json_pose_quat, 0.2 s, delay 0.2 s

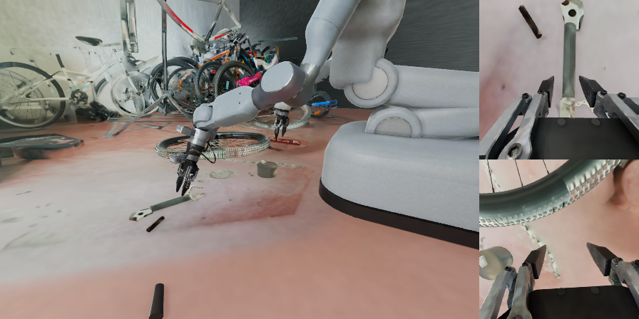R 352 -259 137, 11 0 -99, -20 -98 -3, 69. L 501 408 54, 15 41 -90, 94 -35 -1, 42. Camera -68 963 457, 46 -82 -34, -87 -49 0
{"right": {"position": [0.352, -0.259, 0.137], "rotation": [0.007, -0.993, 0.102, -0.054], "gripper": 0.069}, "left": {"position": [0.501, 0.408, 0.054], "rotation": [0.131, -0.801, -0.554, -0.185], "gripper": 0.042}}

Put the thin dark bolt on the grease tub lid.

{"right": {"position": [0.352, -0.260, 0.137], "gripper": 0.070}, "left": {"position": [0.485, 0.486, 0.072], "rotation": [0.104, -0.693, -0.695, -0.158], "gripper": 0.043}}
